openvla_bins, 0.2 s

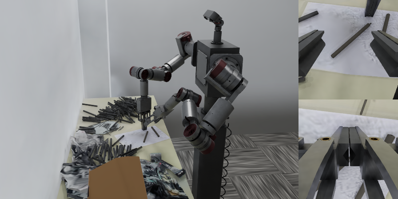R -32 177 1954, 0 94 34, 82 -20 54, 1. L 8 135 1773, -43 47 77, 80 -21 57, 58. Camera 856, 0 -94 -34

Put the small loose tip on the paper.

128 129 128 128 128 128 0 128 128 128 128 128 128 184
